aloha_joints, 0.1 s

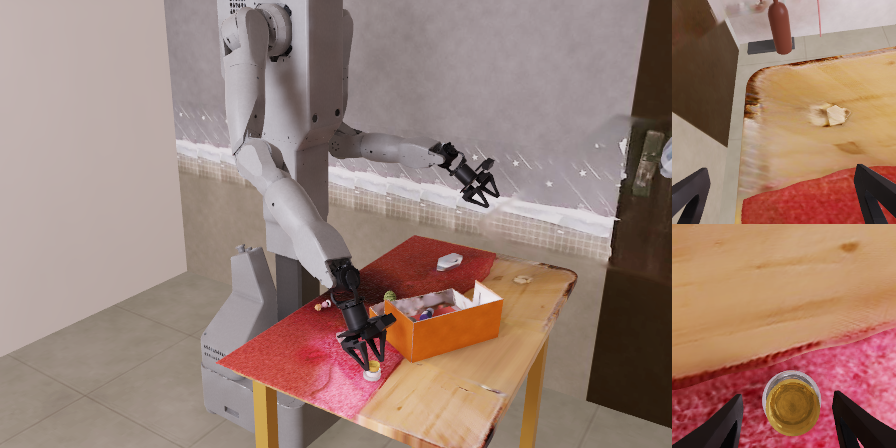R joints -26 -26 15 33 -24 -30 10, 669 -512 41, 49 -5 -87, -11 -99 0, 55. L joints -6 8 1 -98 1 40 -1, 596 297 228, 78 10 -61, 2 -99 -14, 89. Torso joints -112. Base. Head 0 66. Camera 1400 -1641 884, -56 75 -34, 80 60 0
[-0.103, 0.137, 0.020, -1.707, 0.010, 0.703, -0.020, 0.99, -0.460, -0.460, 0.258, 0.578, -0.423, -0.528, 0.182, 0.62, -0.112, 0.000, 0.000, 0.000, 0.000, 1.156]

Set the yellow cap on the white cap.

[-0.103, 0.137, 0.020, -1.707, 0.010, 0.703, -0.020, 0.99, -0.450, -0.461, 0.257, 0.610, -0.424, -0.549, 0.182, 0.64, -0.112, 0.000, 0.000, 0.000, 0.000, 1.156]
